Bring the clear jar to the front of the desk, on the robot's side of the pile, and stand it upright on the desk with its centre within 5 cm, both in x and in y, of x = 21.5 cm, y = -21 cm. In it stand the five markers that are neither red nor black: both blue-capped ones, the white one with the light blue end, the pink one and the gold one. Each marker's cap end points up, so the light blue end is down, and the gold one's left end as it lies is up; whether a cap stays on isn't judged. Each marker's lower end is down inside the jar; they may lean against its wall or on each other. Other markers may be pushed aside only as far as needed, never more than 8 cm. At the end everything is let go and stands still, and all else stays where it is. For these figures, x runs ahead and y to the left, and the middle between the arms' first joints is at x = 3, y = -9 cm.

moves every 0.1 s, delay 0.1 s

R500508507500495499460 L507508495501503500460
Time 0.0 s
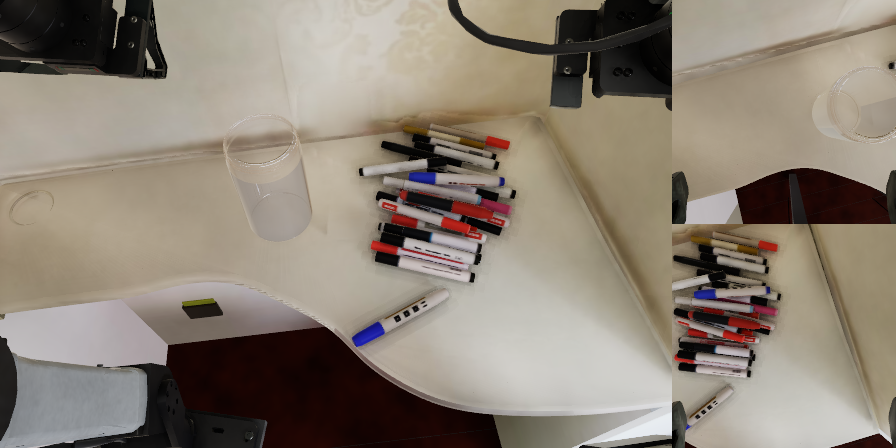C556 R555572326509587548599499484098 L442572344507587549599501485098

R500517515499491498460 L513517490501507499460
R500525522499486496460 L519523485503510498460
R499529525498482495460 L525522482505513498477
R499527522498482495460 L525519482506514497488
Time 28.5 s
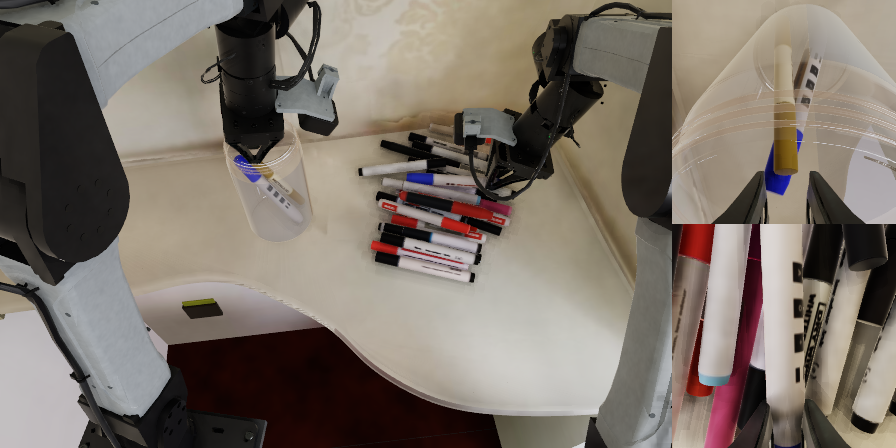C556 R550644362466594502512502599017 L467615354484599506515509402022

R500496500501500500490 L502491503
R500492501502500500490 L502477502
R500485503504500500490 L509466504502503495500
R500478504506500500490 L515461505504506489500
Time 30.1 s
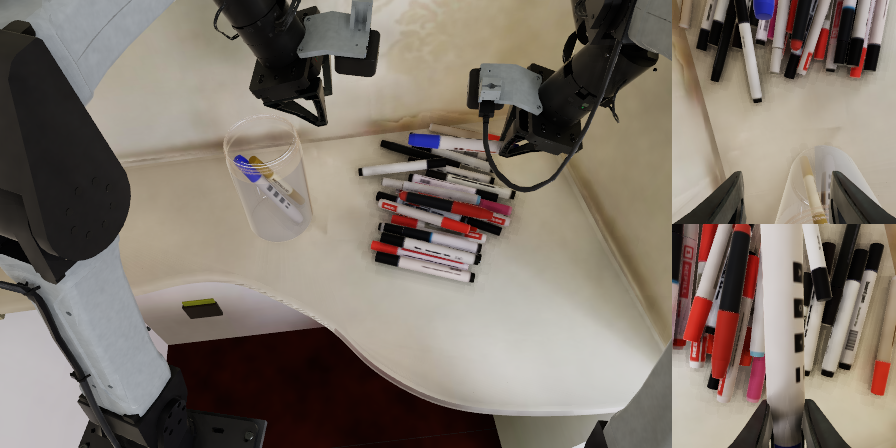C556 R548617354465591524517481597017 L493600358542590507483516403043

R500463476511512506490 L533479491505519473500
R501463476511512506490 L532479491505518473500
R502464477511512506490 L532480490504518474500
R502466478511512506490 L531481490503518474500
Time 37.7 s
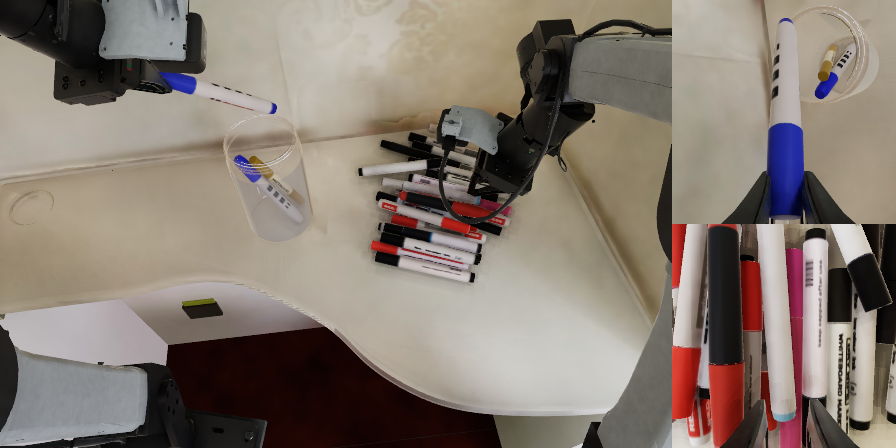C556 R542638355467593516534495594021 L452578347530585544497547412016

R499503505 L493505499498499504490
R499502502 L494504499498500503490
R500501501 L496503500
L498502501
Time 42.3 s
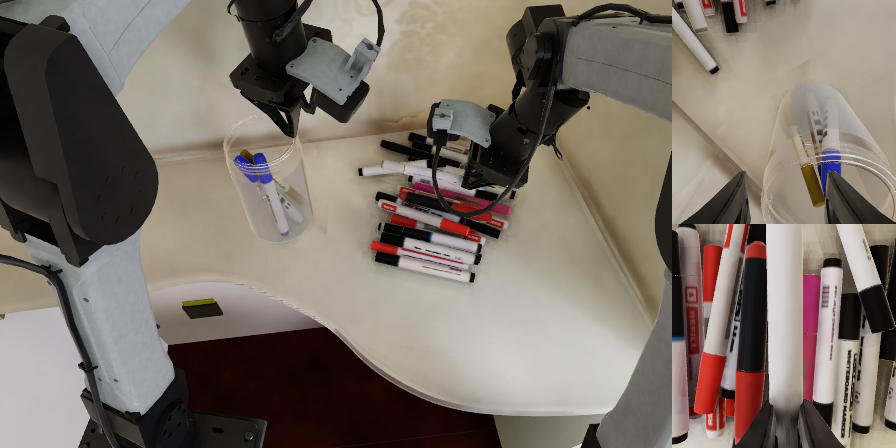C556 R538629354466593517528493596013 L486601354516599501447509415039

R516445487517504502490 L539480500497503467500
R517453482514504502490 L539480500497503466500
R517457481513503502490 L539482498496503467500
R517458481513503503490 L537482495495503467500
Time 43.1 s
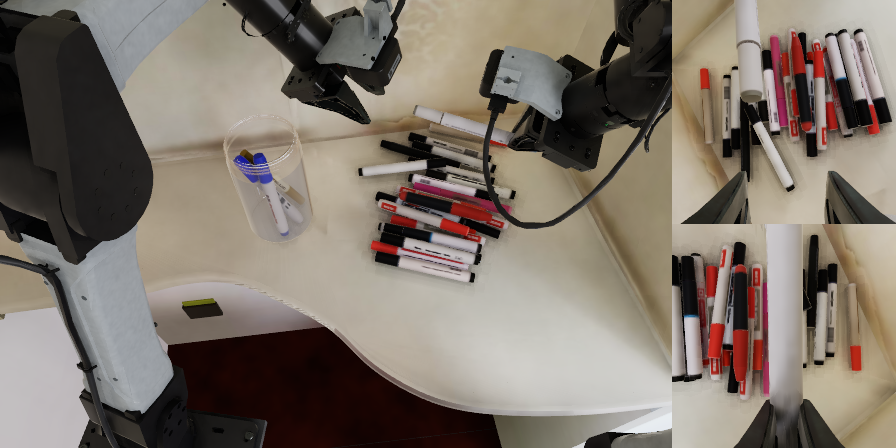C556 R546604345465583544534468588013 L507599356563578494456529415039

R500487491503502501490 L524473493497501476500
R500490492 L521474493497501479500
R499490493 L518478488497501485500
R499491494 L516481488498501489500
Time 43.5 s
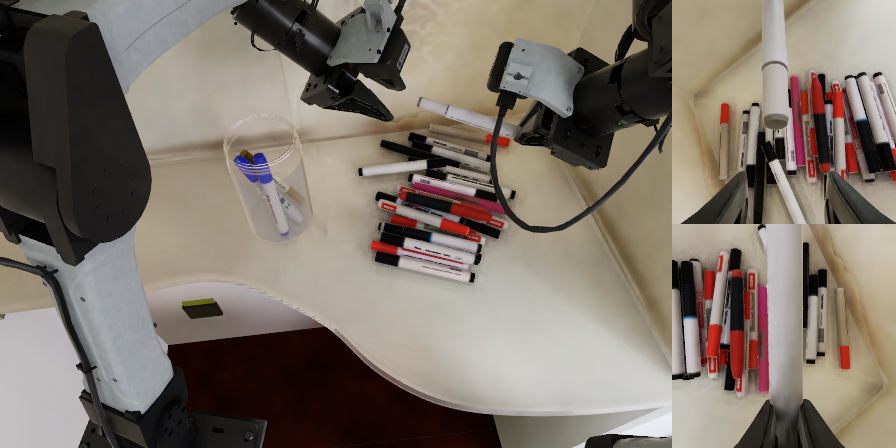C556 R547601344465581546535465587013 L513598357576565492462534414039

R499492495 L514483488499501492500
R498491495 L513483488500501493500
R498491495 L511483489501501494500
R498491496 L510483489501501494500
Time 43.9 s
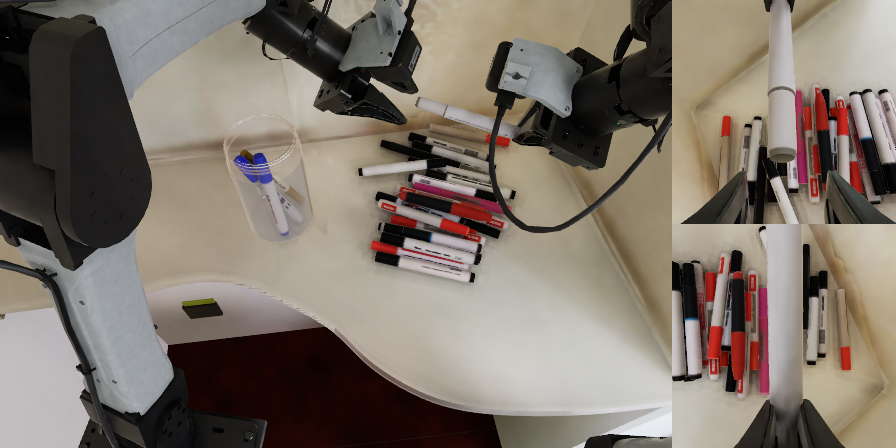C556 R546601344464581546535466587013 L517599355577563492463534413039

R498491496502502500490 L510484490501501495500
R499491496502503500490 L509484491501501495500
R500491497502503500490 L506484492501501495500
R501491497502503500490 L503483493501501495500
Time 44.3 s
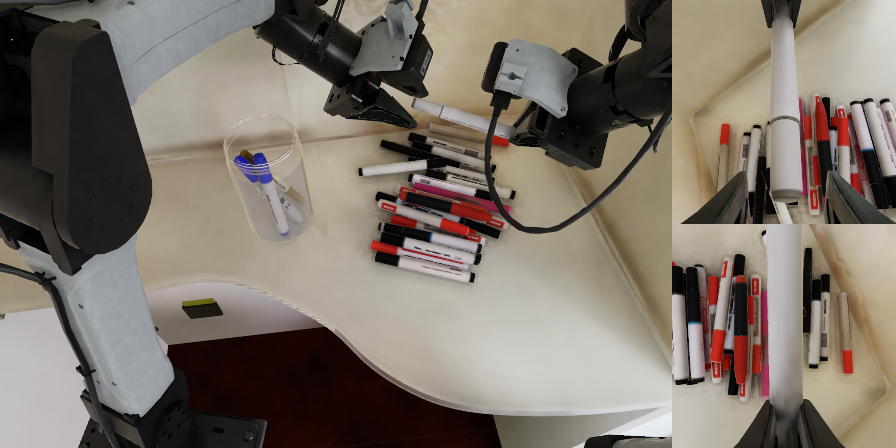C556 R545601344464581545534466588013 L519599354578562491464533413039

R502491497502503500490 L502483494502501496500
R502491497502503500490 L502482494502502495500
R502491497502503500490 L502482494502502495500
R502492497502502500490 L502482494502502495500
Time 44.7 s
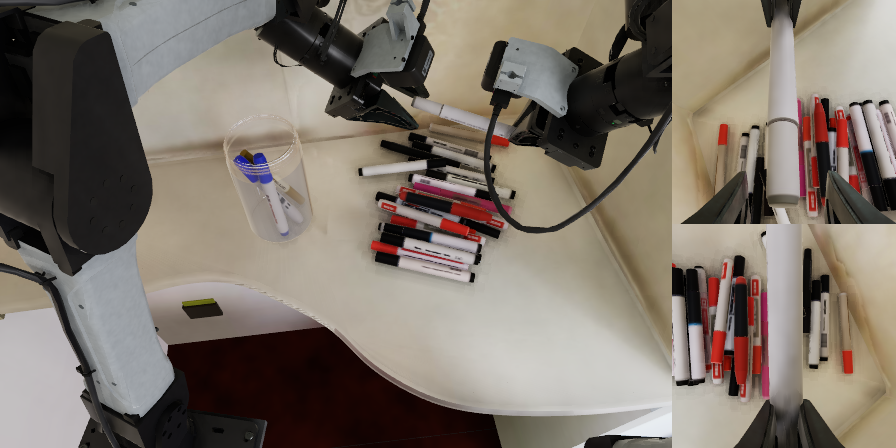C556 R545600344464581546535466587013 L519599354578562491464533413039

R502495498 L502483495502502496500
R501499499 L501488496502501497500
R501501499 L501494498
L501497499
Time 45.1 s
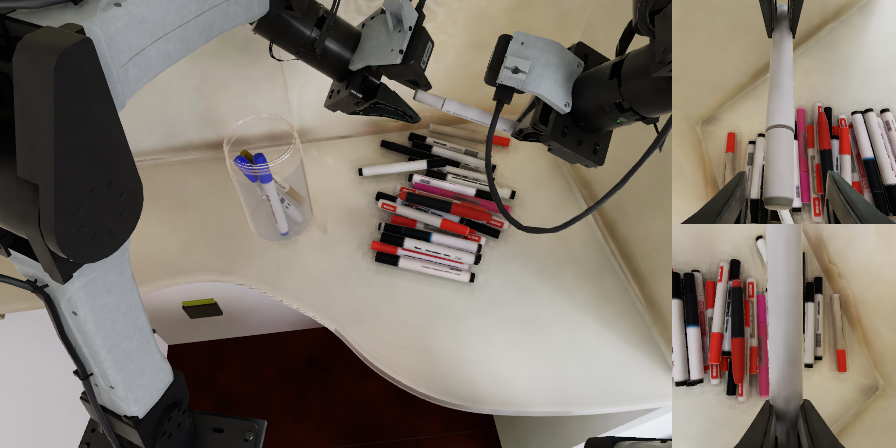C556 R545598344464580548536464586013 L519595353580560492464536414039

hold
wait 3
L504500501
L509499501
L508499501
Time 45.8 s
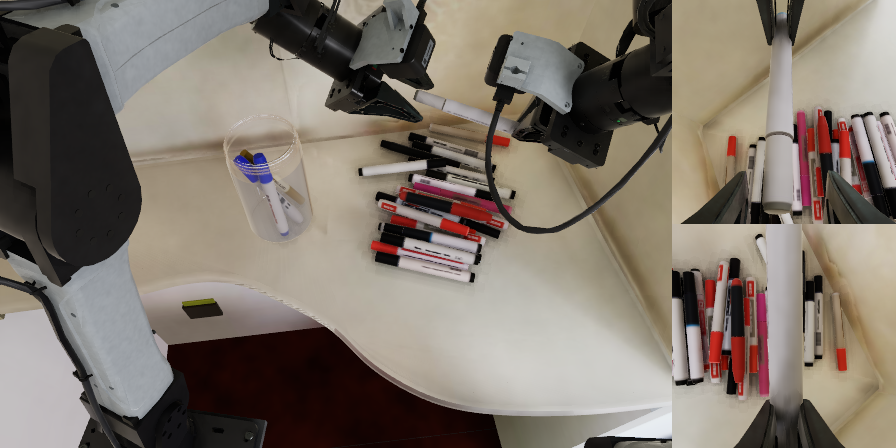C556 R545598344465580548537465586013 L521595352580559491464536414039

L504499503
L501499505
L500499506
L500499506
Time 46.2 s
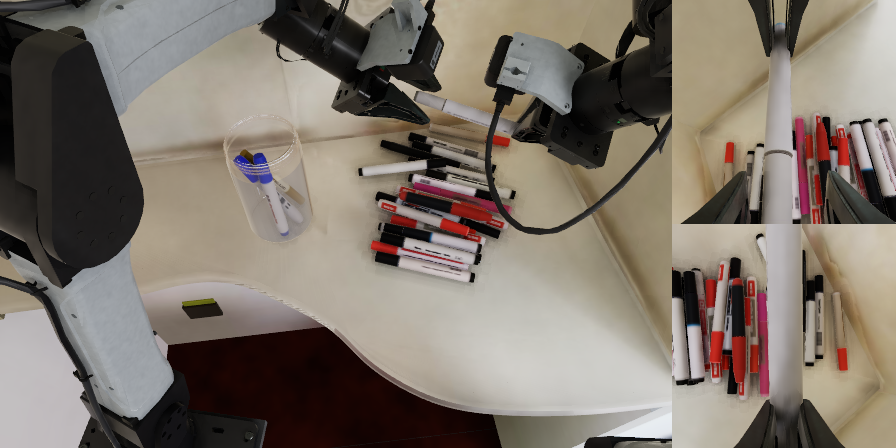C556 R545599343465580548537465586013 L522594351580559490463536414039

L500499506
L500500505500499500460
L500502505500499501460
L500503504500499501485
L500503503500500501488
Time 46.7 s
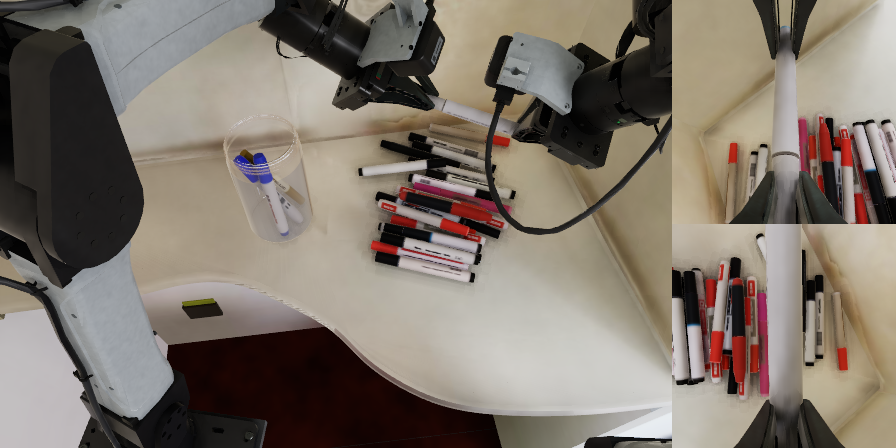C556 R545599343465580548537465586013 L522594352581558491464536414012

L500503503500500501488
L500503503500500501488
R499500500500500500520 L500503502
R499500500500500500520 L500503501
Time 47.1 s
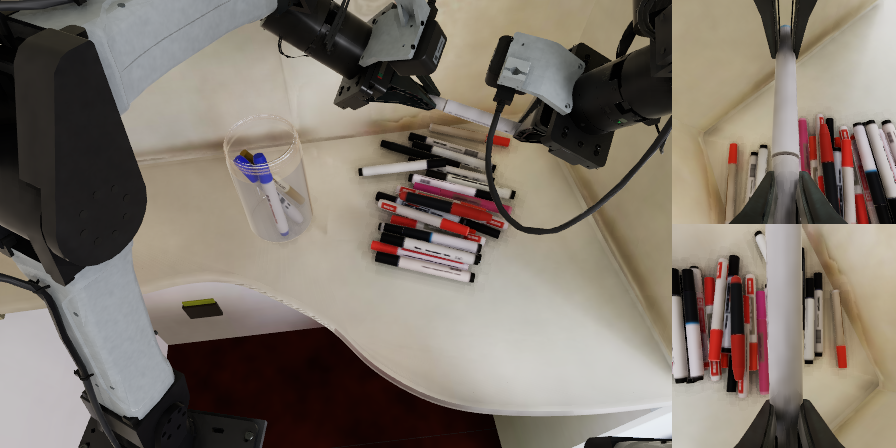C556 R546599343466581548537464586015 L522594352580559491464536414012

R499500500500499501515 L500503501
L500502499
hold
L500500498
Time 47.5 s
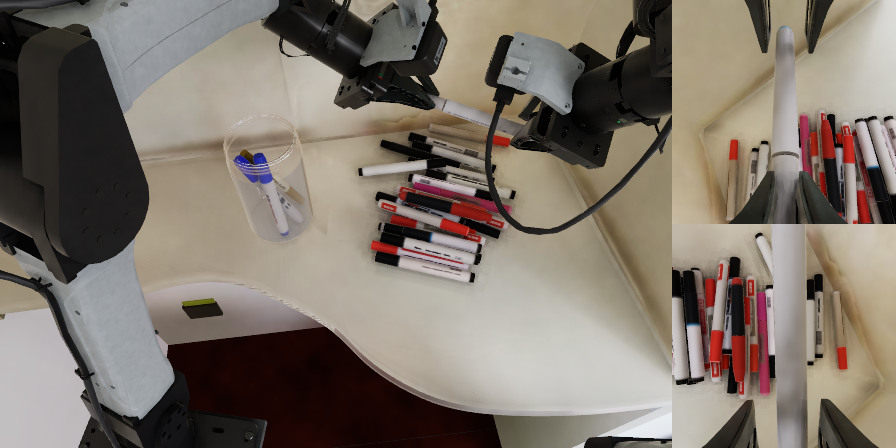C556 R545599343465580548537465586032 L522594353580560491464536414012

R504499498 L487497502
R508497496 L473494506
R510501497499500499500 L462489506502497502490
R512503499499501499500 L458486504505494503490
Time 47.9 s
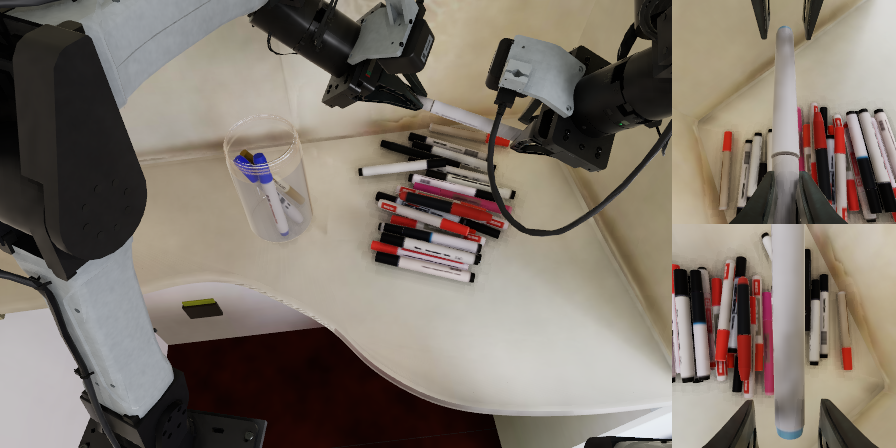C556 R546599342464581546536466587032 L517594354579561491464533413012

R512507501498501499500 L459484496506493506490
R510517505496501498500 L455479491508491508490
R508528508493501498500 L453480488508490510490
R507537511491501498500 L452486487507489511490
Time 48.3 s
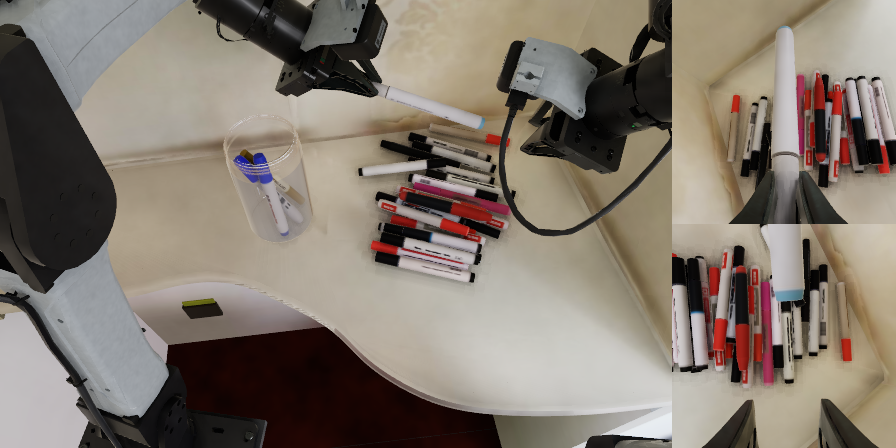C556 R548601342465582545536468588032 L503589355575567502471536411012

R508540513491502497491 L452490488506488513490
R509539513491502496491 L451492488505488513490
R509539513491503495495 L451492488505487513490
R509539513491503495500 L451492487505487513490
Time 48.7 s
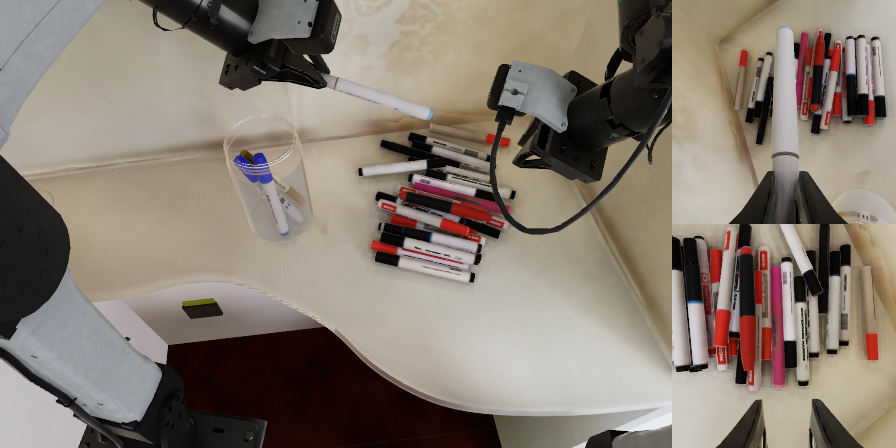C556 R549613346466586537536476590023 L488584353565574516479538410012

R510539513491503495500 L451493486505487514490
R509539512491503496500 L451493487504488514490
R509539513491503496500 L451494487504488514490
R509537514492503496500 L452493488505488514490
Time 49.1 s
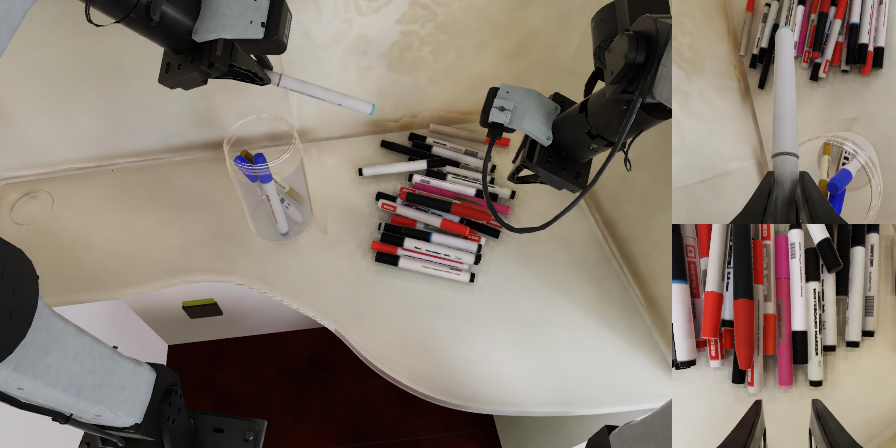C556 R551624348468590529537484592023 L473582351552581527486539409012

R509533515493503495500 L455491489506489513490
R508522515496502496500 L466492489505492510490
R508516516497502496500 L471495490504493509490
R508512517499502497500 L475497490503494508490
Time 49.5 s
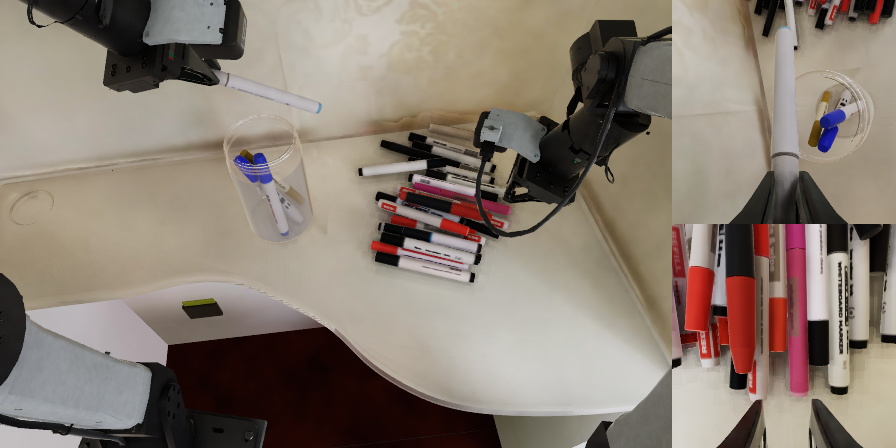C556 R552633349470593521537491592023 L463579350542584536491543410012

R508514517498502497500 L476498489502494508490
R508513515498502497500 L479499489501495507490
R508511514499502497500 L482500489501496506490
R508509513500502497500 L484501490501496505490
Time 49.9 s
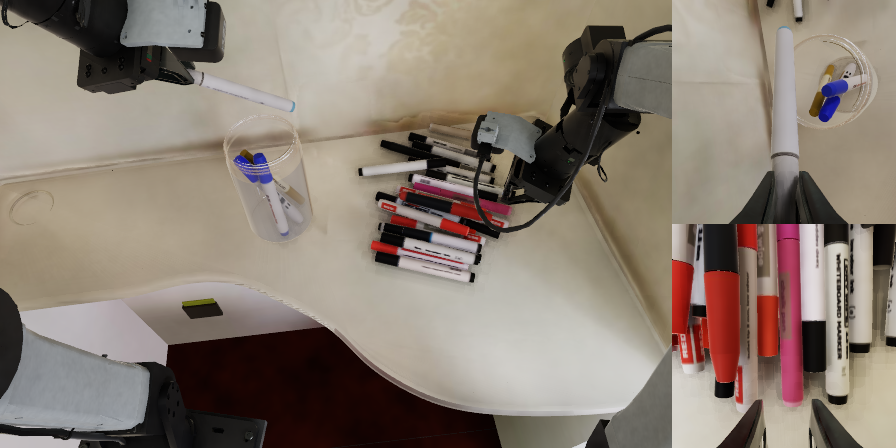C556 R552637350470594518537494593023 L457579349535585540494545411012

R507508513500502497500 L486500489501497505490
R507508514500502497500 L486501489500497504490
R508509514500502497500 L487503489500497504490
R508508513500502497500 L488503490500497504490
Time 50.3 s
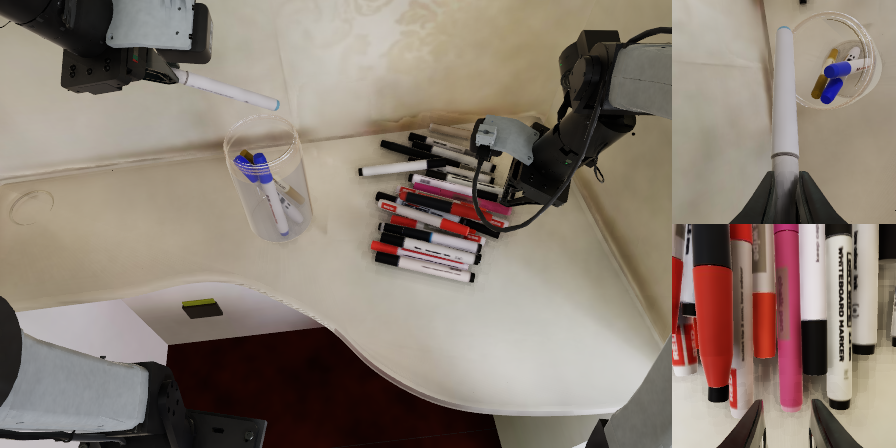C556 R553639351470594516537496593023 L453578349530585542495546411012

R507506512500502497500 L492503490500498503490
R507504512501502497500 L494503491
R507503511501502497500 L495503491
R506503511501502497500 L496503491
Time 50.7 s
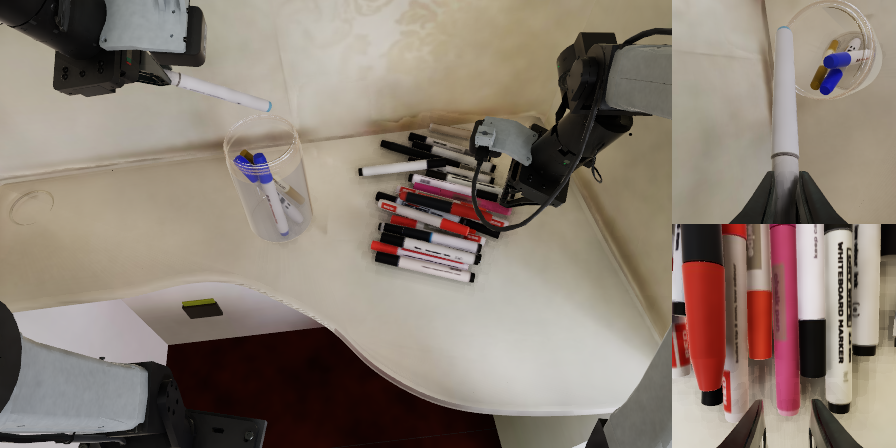C556 R553640351471594515537496593023 L452578349528586543496546411012

R506503511501502498500 L496503491
R505502508 L496503491
R504501504 L497501494
R503500503 L499501496
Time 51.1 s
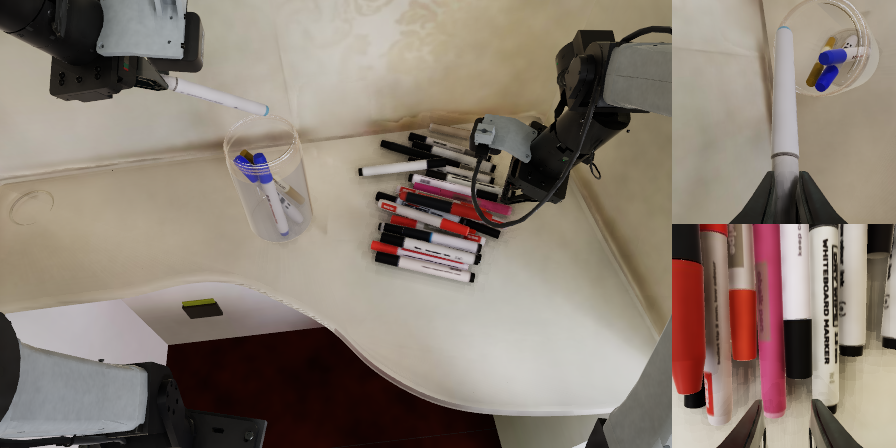C556 R554641354473595516538495592023 L451578347527586544496547412012

R502500502 L499502498
L500502499
hold
hold
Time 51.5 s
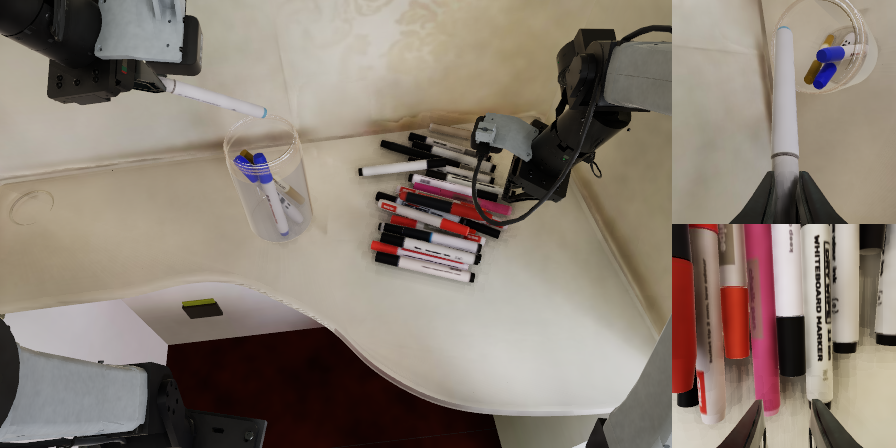C556 R555641354473595517539495592023 L451578347527586543496546411012

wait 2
R499505497498499500500 L503501499499503505490
R499509495497498500500 L506502499499506509490
R499513494496498500500 L508502500499509515490
R498514494495498500500 L510501501500511519490
R498513493495498500500 L510501504500512522490
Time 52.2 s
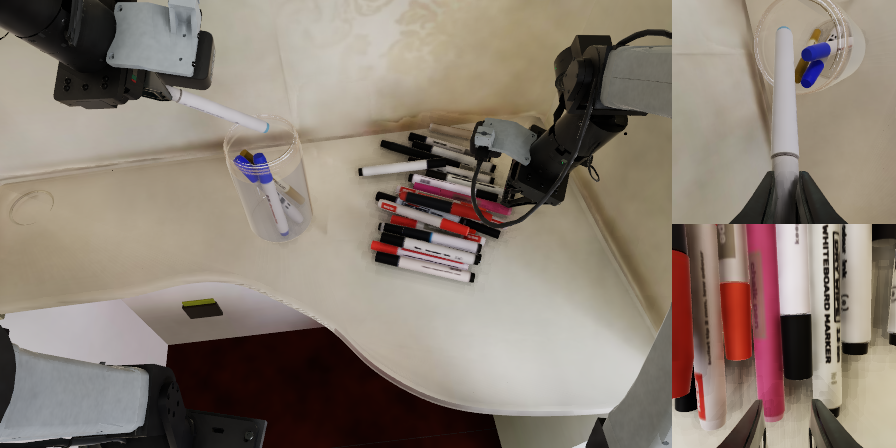C556 R554644353473595514539498592023 L453580345522589540486543411012

R498512494496498500500 L510501508500512523490
R498510494496498500500 L514508514499511524490
R497510494496498500500 L518514518499511524490
R498507495497498500500 L519521520499510522490
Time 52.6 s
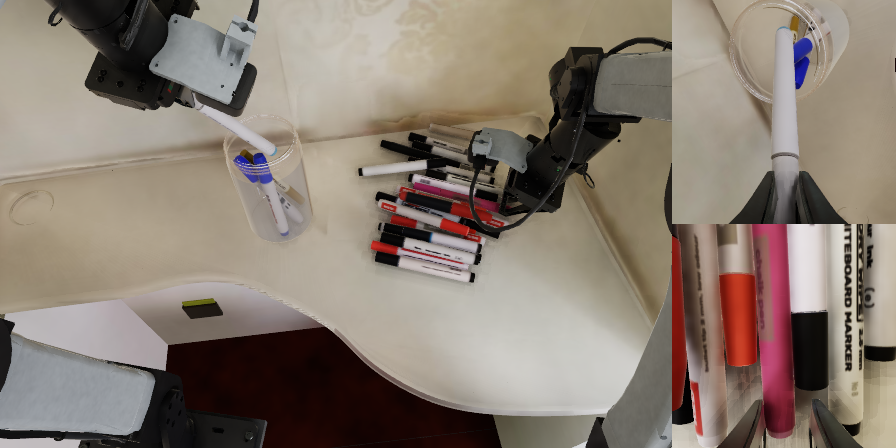C556 R554648352472596509539502592023 L460584345505594534460533414012

R498504496 L519525521499509519490
R498501497 L512519518500505513490
R498500497 L511525517498506512490
R498500497 L513530519497507512490
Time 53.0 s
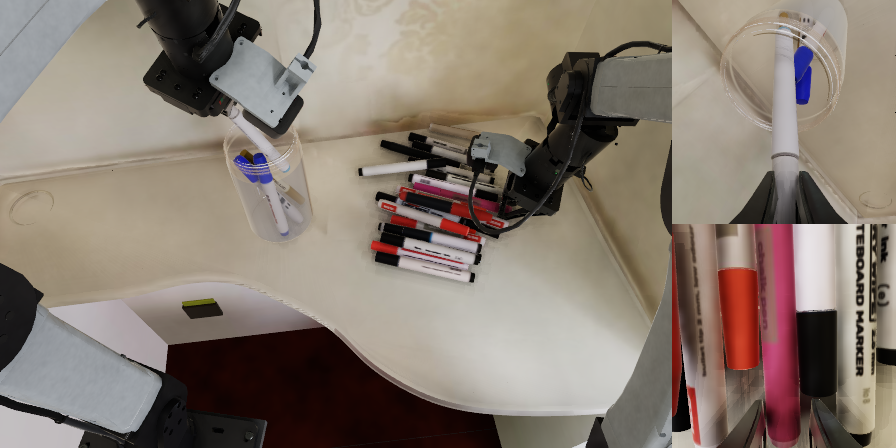C556 R554649352472596509539503592023 L466590349496594532449526418012

R498500497 L513527516497507510490
R498500497 L511532517495508509490
R498500498 L511533520495509509490
R499500498 L509527517496508508490
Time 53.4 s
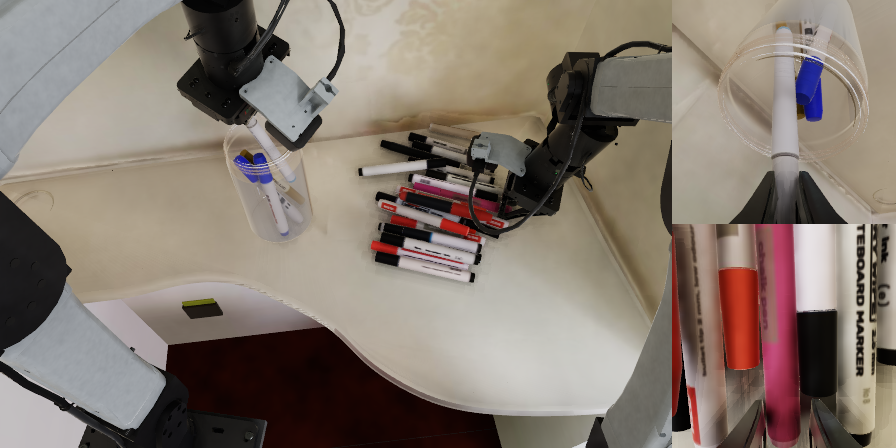C556 R554649352472596509538503592023 L469599354489595529441517421012

L507529512496508506490
L504528511498507503490
L503527508498506502490
L502525504497505502490
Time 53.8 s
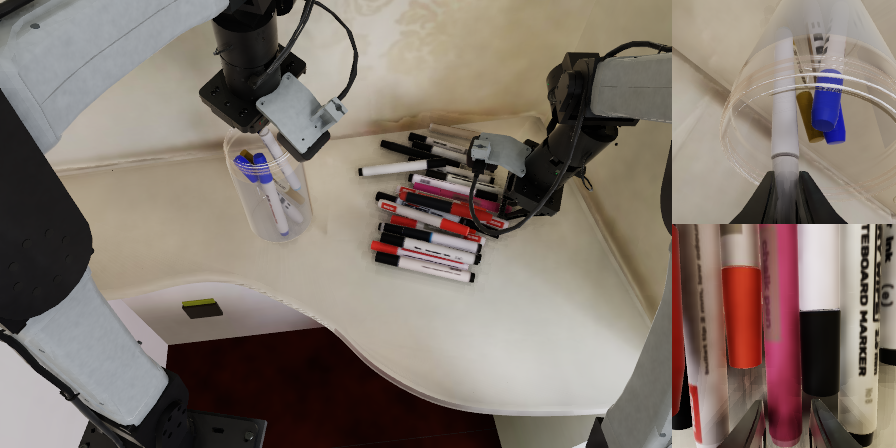C556 R554649352472596508538503593023 L471607357488595528435513425012

R500500499500500500477 L502517503497504502514
R500500499500500500477 L503511504498503501509
R500500499500500500487 L503508505499502501506
R499500499500500500487 L503507505
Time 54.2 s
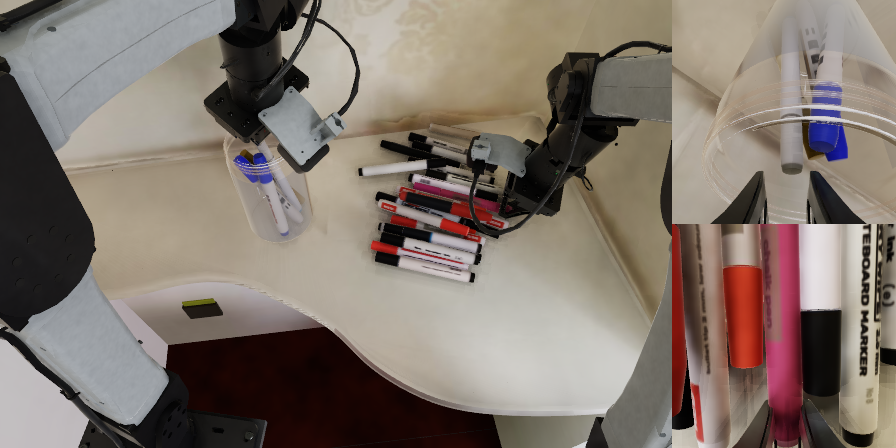C556 R554649352472596508537503593014 L471609357487595527433511427022

R500500499500500500487 L502507504
L502507504
L502506503
R500496501501500500490 L502493500
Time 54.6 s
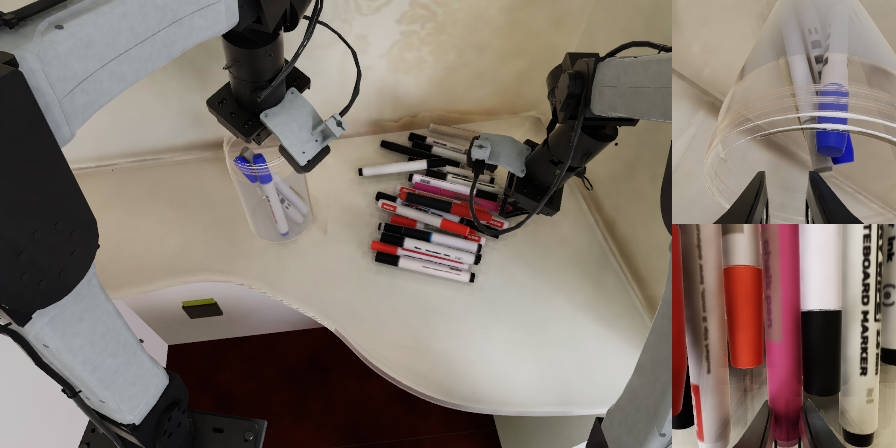C556 R554649352472596508537503593014 L471611358487596526432511427021

R500492502502500500490 L503480498
R500484504505500500490 L511470499499500494520
R500477506507500500490 L519466502499499488520
R500470508509500499490 L528472501497499481510
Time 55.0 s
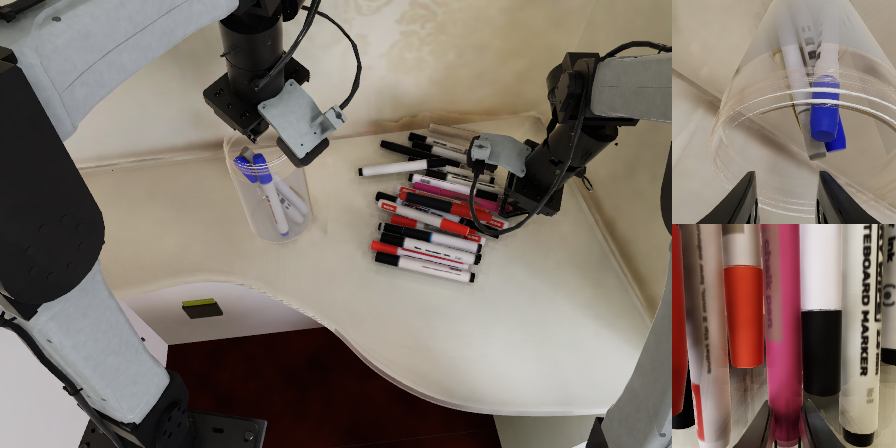C556 R554649352472596509537502593014 L471606357487596524432509427035

R500467508510500499490 L534479499494499477500
R500463505508500500490 L536483498492498474500
R499460501506500500490 L537484498491497473500
R498454500507500500490 L537485497491497472500
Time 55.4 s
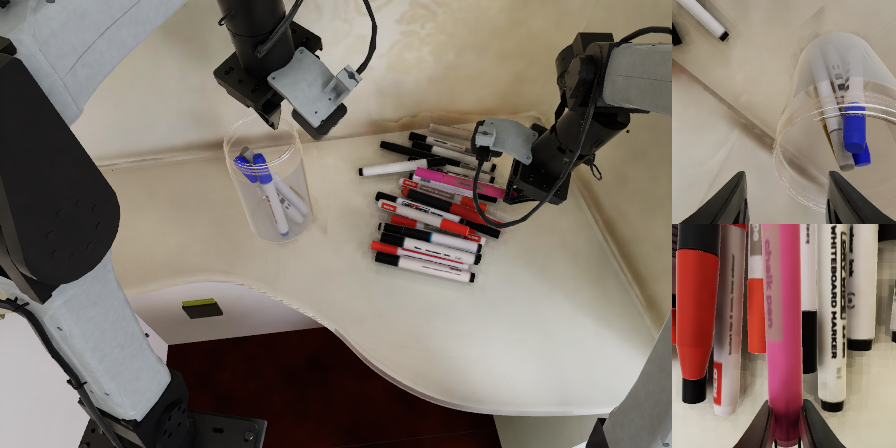C556 R555641352473595513537497593014 L480601357506598518434518427040

R498448503510500500490 L538485496490498472500
R497444501514500501490 L538485496490498471500
R497445497517499501490 L538485496490498471500
R496447491517499502490 L538484495489497471500
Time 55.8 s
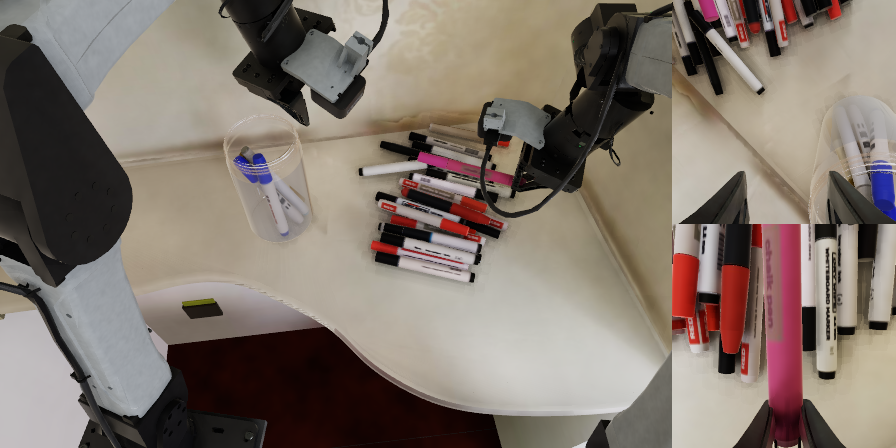C556 R554629350474594520537491592014 L489599356529595508440525424040

R495454485514499503490 L539482497490497471500
R494458485513499504490 L539482498490497471500
R493460484513498504490 L538482497489498471500
R494459483513498505490 L537484495488498471500
